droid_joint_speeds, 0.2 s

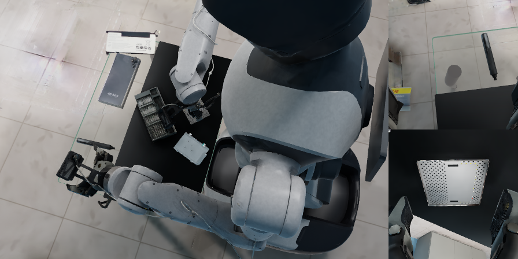R joints -22 -62 -10 -111 -26 47 81, 228 -64 40, -5 -5 -100, 68 -74 1, 92. L joints 88 -84 -93 -126 78 -6 -63, 465 250 215, 82 -10 -56, -13 -99 -1, 121. Camera 121 321 1128, 7 -27 -96, -97 -26 0

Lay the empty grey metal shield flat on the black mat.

[0.11, -0.03, -0.19, 0.07, 0.26, 0.02, -0.27, 0.24, 0.00, 0.00, 0.00, 0.00, 0.00, 0.00, 0.00, 0.00]
